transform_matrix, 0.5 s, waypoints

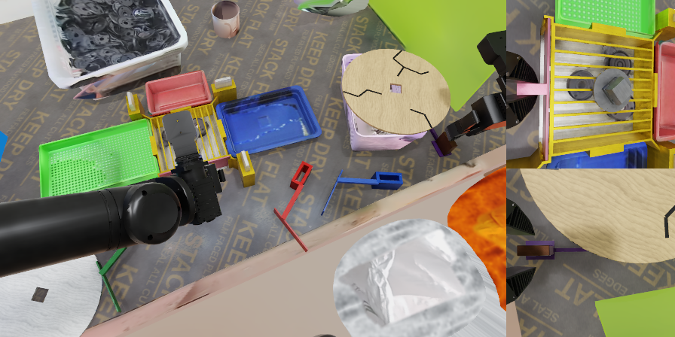R 384 -536 79, 21 -4 -98, -11 -99 1, 35. L 496 28 36, 49 -3 -87, -6 -100 0, 12. Camera 169 21 705, 41 -15 -90, -34 -94 0
right matrix: 0.971 -0.107 0.212 0.384 -0.102 -0.994 -0.036 -0.536 0.215 0.013 -0.977 0.079; gripper: 0.035
left matrix: 0.868 -0.065 0.493 0.496 -0.056 -0.998 -0.033 0.028 0.494 0.001 -0.869 0.036; gripper: 0.012

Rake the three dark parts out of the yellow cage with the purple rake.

right matrix: 0.972 -0.115 0.207 0.385 -0.113 -0.993 -0.023 -0.539 0.208 -0.001 -0.978 0.068; gripper: 0.036
left matrix: 0.868 -0.065 0.493 0.496 -0.056 -0.998 -0.033 0.028 0.494 0.001 -0.869 0.044; gripper: 0.000
